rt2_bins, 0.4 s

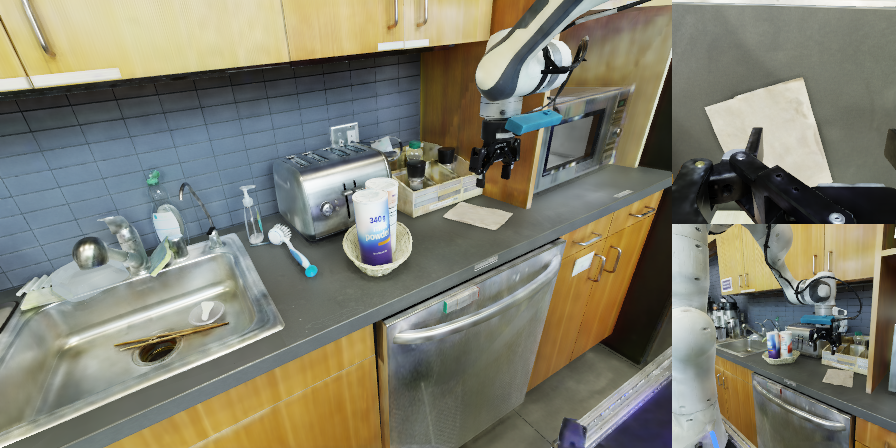R 515 -98 132, -2 0 -100, 2 100 0, 87. Camera -13 612 450, 81 -38 -44, -47 -88 -10

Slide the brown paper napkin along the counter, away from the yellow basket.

0 128 128 128 128 128 128 0
